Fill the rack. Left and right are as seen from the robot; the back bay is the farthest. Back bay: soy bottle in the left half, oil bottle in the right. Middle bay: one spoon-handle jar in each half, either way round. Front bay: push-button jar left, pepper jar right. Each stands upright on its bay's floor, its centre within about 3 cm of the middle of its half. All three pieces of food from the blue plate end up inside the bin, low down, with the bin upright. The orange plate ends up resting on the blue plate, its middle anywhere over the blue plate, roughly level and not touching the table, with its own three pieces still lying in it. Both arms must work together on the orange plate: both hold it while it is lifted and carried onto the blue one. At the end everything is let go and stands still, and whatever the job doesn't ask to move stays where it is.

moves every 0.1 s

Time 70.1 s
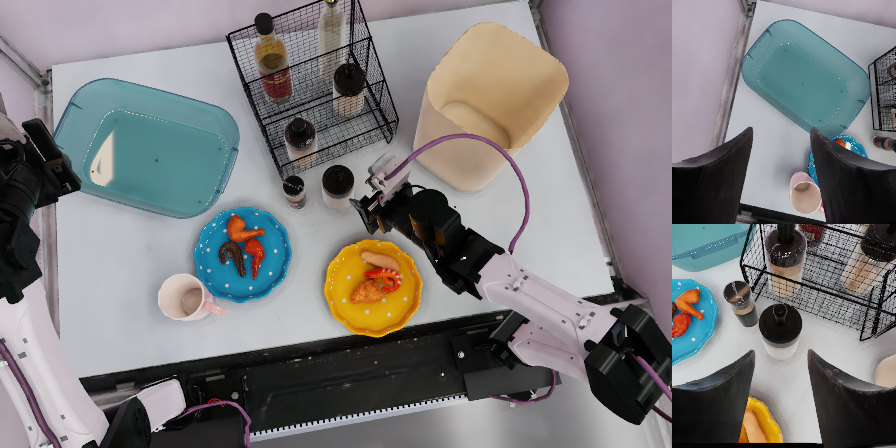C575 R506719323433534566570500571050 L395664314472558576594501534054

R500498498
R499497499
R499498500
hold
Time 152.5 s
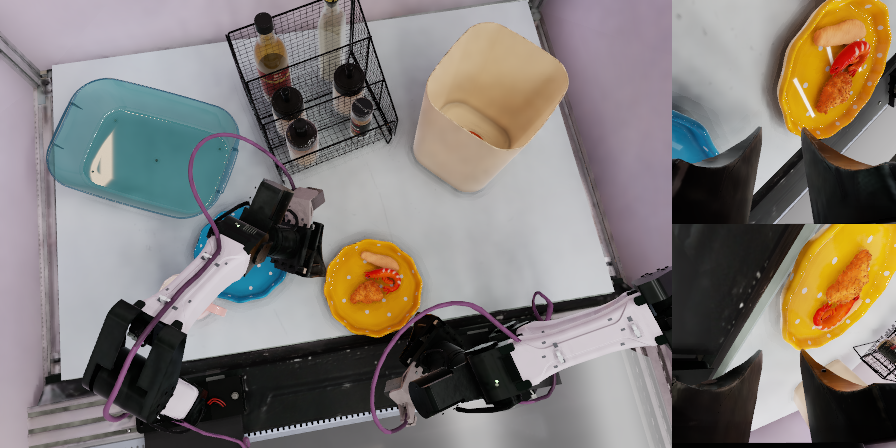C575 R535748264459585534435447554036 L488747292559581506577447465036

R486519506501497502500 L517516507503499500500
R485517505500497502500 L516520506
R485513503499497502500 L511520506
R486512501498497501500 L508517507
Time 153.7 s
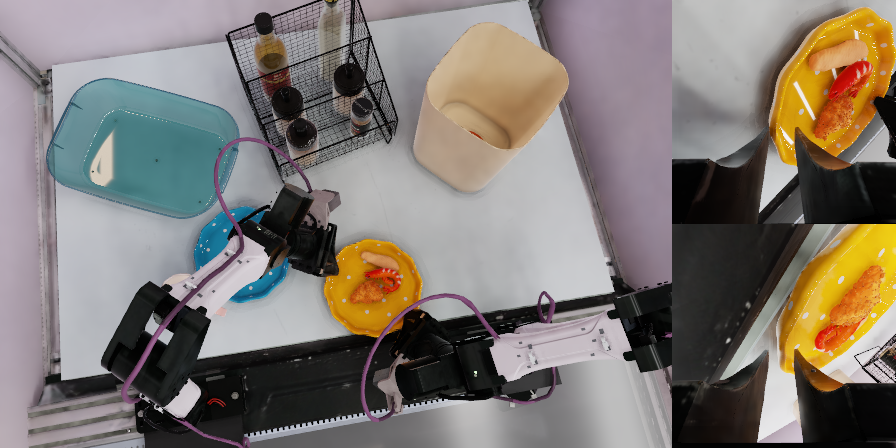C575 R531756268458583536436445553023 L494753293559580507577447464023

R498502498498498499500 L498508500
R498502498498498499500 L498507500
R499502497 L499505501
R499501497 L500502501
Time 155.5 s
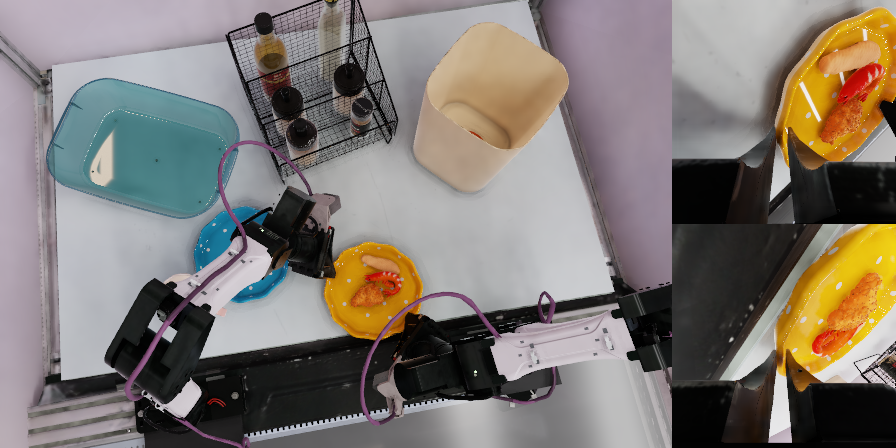C575 R530754266459586531433448553007 L494755291557582504578447467009

R504454505501495496493 L492445500
R481453512504492501493 L477447503502499499491
R460456516505489504493 L464455503502498498492
R443465523505486505494 L448466505502496498492
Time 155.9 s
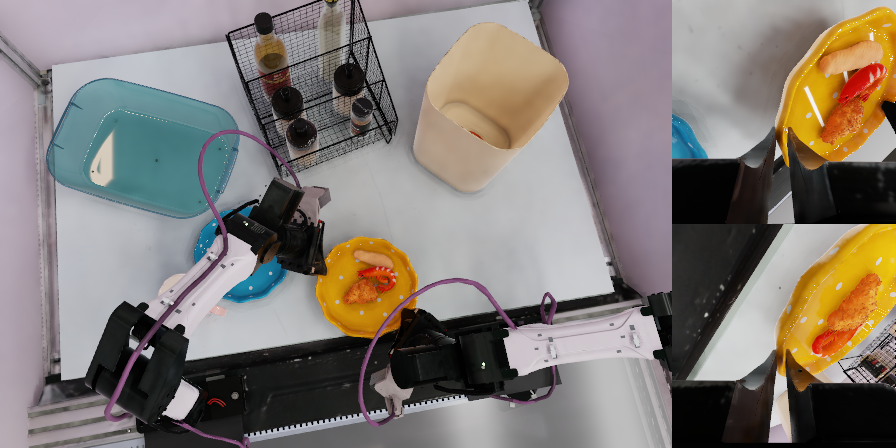C575 R525742268457586527430449551007 L488743292556583506580448470009

R433469527505484507494 L440474505502495498492
R431476529505482507494 L438480504501493498492
R431478529505482507494 L439483503502493497492
R432481530505483507494 L440484506503493497492
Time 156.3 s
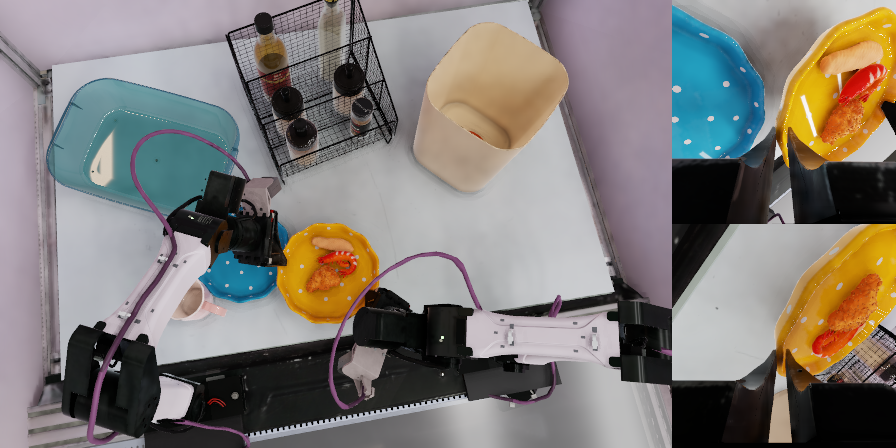C575 R508740277454586522425449542007 L468740295554583513584449480009

R433482531506483506494 L442485508504493496492
R435485532506484506494 L444486511504493496492
R437487532505485506494 L445488513505493496492
R442489529505488506494 L450490515506494496492
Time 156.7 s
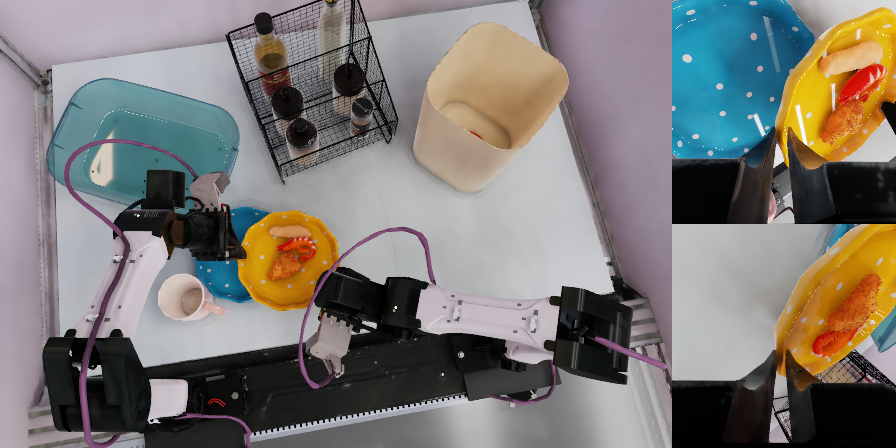C575 R491740285451585516421448532007 L449740298551583520586449491009

R447491527505490506494 L455492517507495496492
R456495524505493505494 L464498520508498497492
R461498523504495505494 L469502522509498497492
R466498521505497505494 L474501522509500497492
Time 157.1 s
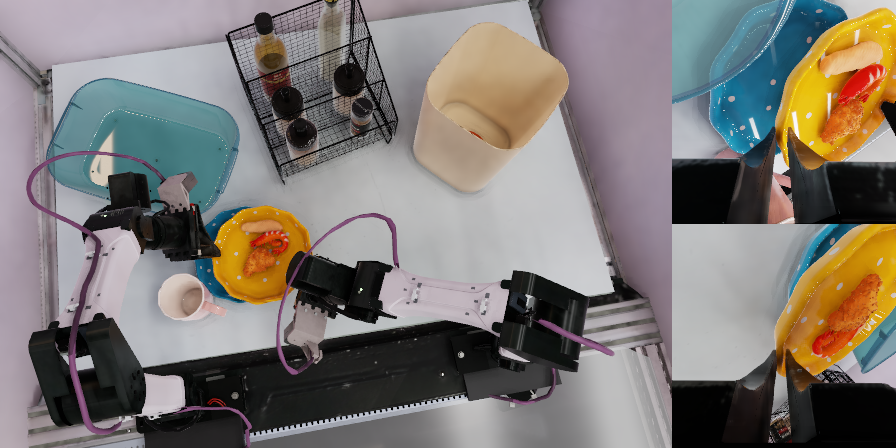C575 R479744290450586512418449527007 L437744300550583523586449498009

R469498519505499506494 L477500521510500498492
R473496516505501506494 L480499519509501498492
R476495514505502506494 L483497518508501498492
R479495512505502505494 L485497516508501497492
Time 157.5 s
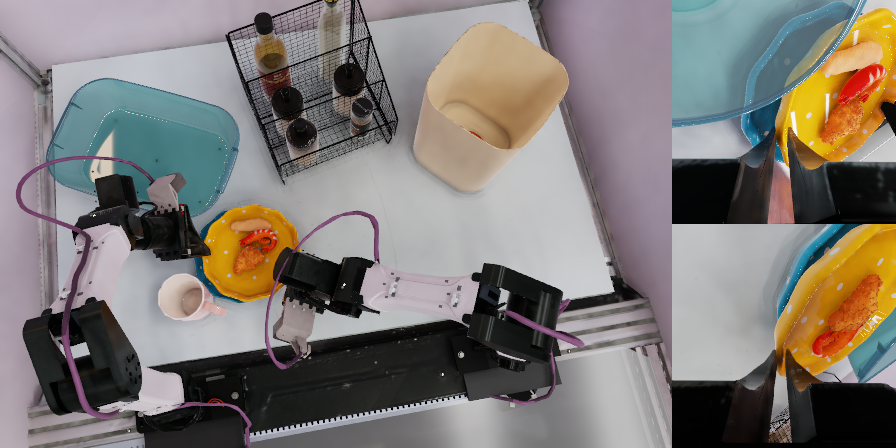C575 R474749291450586511418448525007 L431749301549583524586449499009

R480494511505502505494 L487497515507501497492
R487495509504502503494 L491493513507501497492
R494498508503502501494 L494492511505501498492
R496497507503502501494 L497490509504501498492
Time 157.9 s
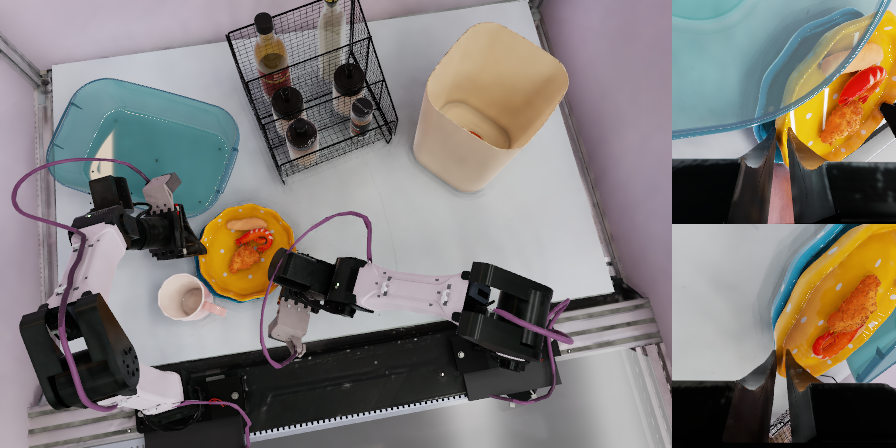C575 R472750292450586512418448525007 L429750302550583526586449498009

R496496507503502501494 L497490509504501498492
R496496507503502501494 L497490509504501498492
R496496507503502501494 L497490509504501498492
R496496507503502501494 L497490509504501498492
R497496507503502501494 L498490508503500498492
R498496506503502501494 L499491507503500498492
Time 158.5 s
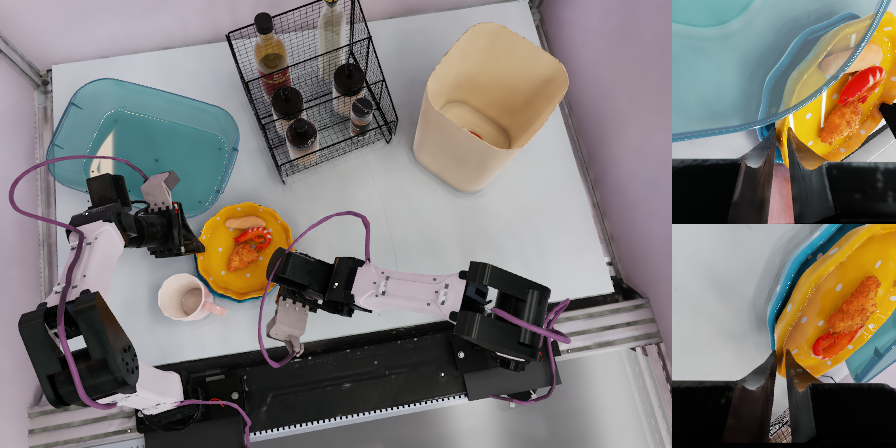C575 R471750292449585513419447525007 L428749303550582527586449497009

R500496505502502501494 L501492505503500498492
R501497504 L502494503502500498492
R502498503 L502496501
R502498502 L502496501
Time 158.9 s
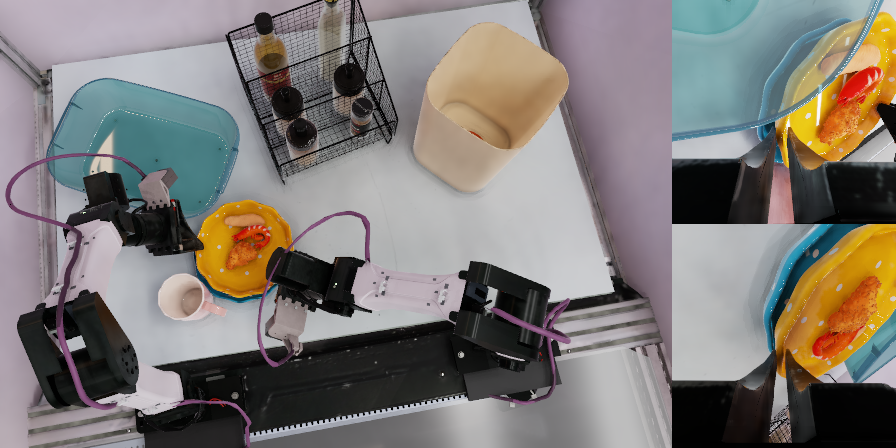C575 R471749293448584514419446524007 L428748304550582528586448496009

R502498502 L502497501
R502498502 L502497501
R502499502 L502498500
R502499501 L502498500
R501499501 L502498500
R501499501 L502498500
R501499501 L502499500
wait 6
R500502500 L501503500
R499505501500500501494 L501507501501500500492
R500506500 L501507500
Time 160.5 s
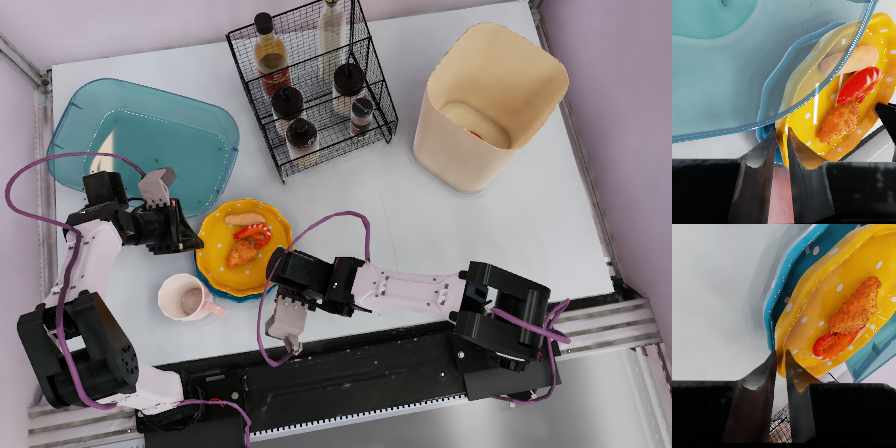C575 R471749293449584515419446525007 L428748305551581529585448495009

R501506500500500499494 L501506498499500499492
R501506499499500500530 L501507496499500499528
R501507498499500500530 L501507496498500500528
R500506498499499500526 L500508496498500500525
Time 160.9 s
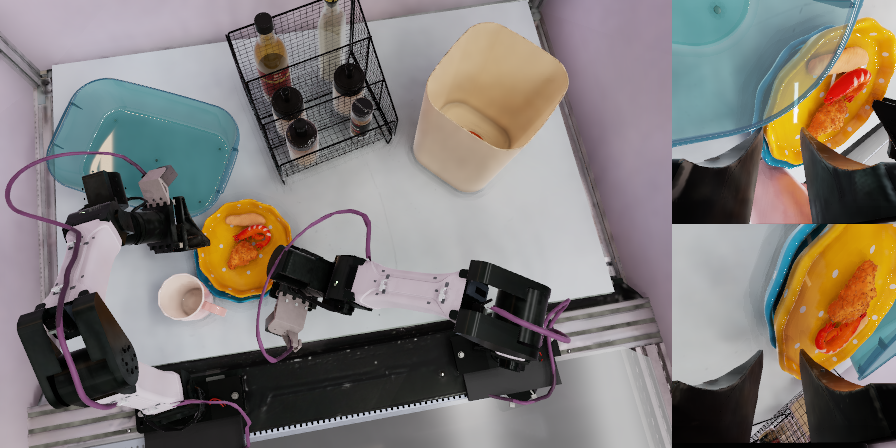C575 R472749295450585517420447527035 L429747306554578530583445494035

R497505494499497500500 L497510495497499502500
R495506491499495501500 L495512494496499504500
R495505491499495501500 L493513494496499505500
R495505492499495501500 L493513494496499505500
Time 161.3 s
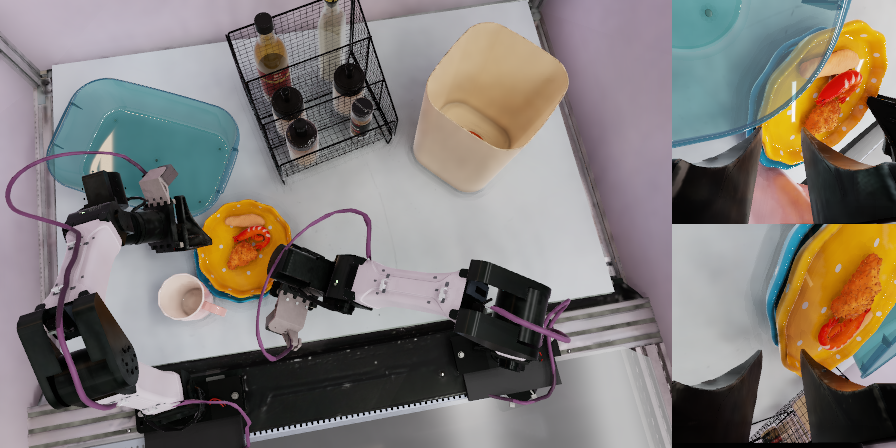C575 R473750296451585518420448528036 L430746306556577531582443493036

R500499492499496500500 L490505492496499505500
R505493492499496499500 L487496490496500505500
R507486492499497499500 L487489488496500504500
R510480492499497499500 L488482487497500503500
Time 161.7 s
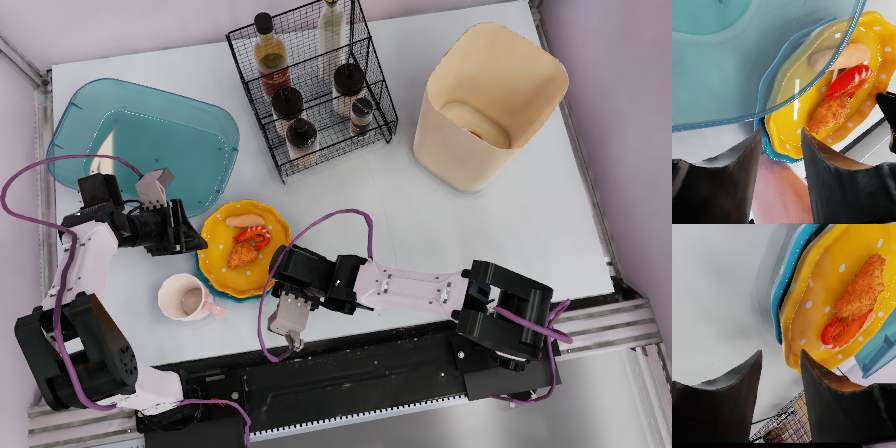C575 R474749295451586517419448528036 L428746304554579529584445495036

R511471492499497499500 L488473489498501502500
R513467491499497499500 L487467488
R518459490499497498500 L484458485498502501500
R521450489499497499500 L482452481497502500500
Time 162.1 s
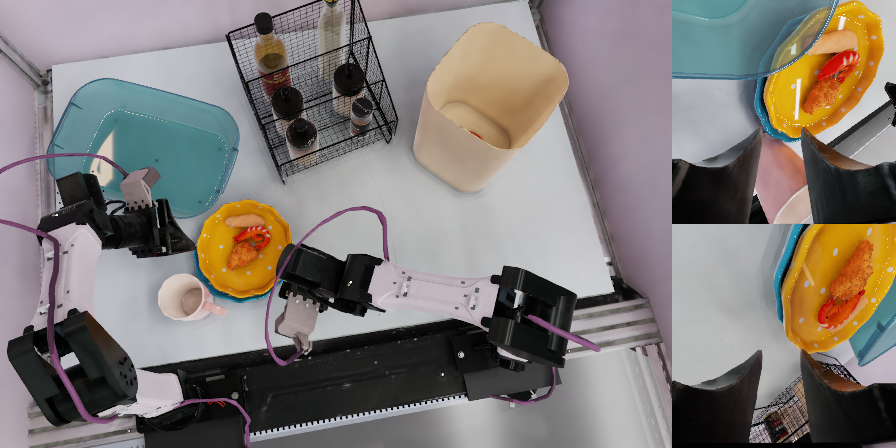C575 R479741294452586517418450528036 L423737301553580529584446495036

R518446490 L482452483497502500500
R514446492500497502500 L484456484498501500500
R506462494500498502500 L491472489498501500500
R502479496500498502500 L496485494498500500500
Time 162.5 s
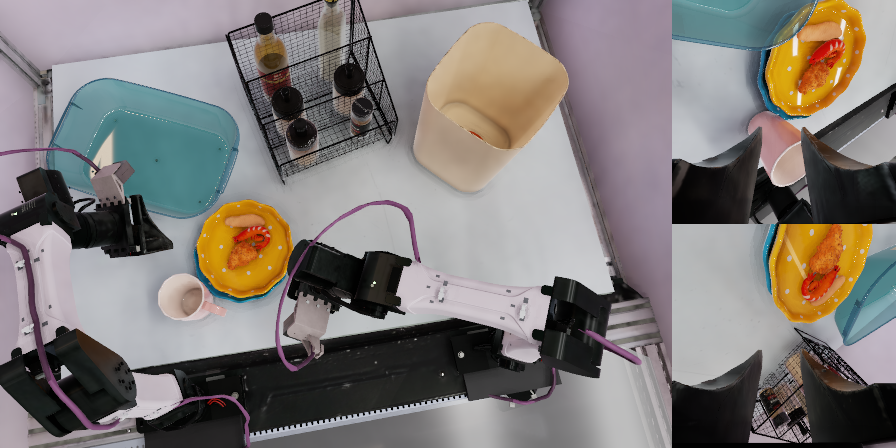C575 R483727292450585517420447527036 L418726299552580530585447495036

R499491496 L499493497
R497493497 L500495499
R497493497 L499495500
R497493497 L499495500
R497493498 L499495500
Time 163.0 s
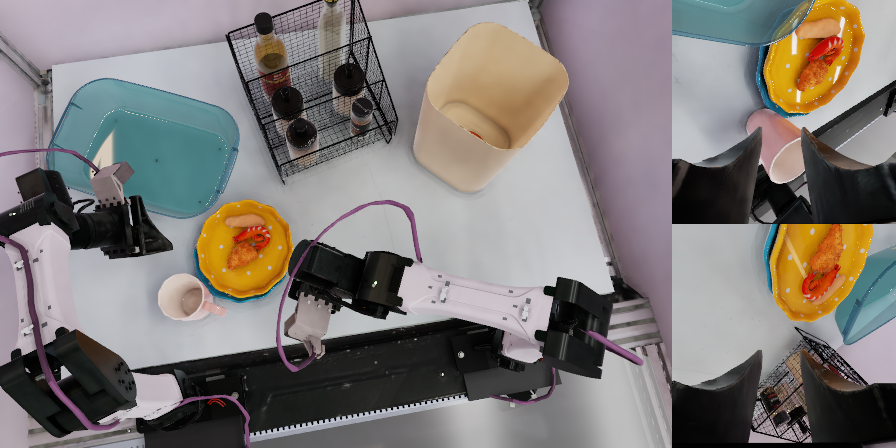C575 R483727292450585517420447527036 L418725299552580530585447495036

R497493497 L499495500
R497493497 L499496500
R497493498 L499498500
R496492499
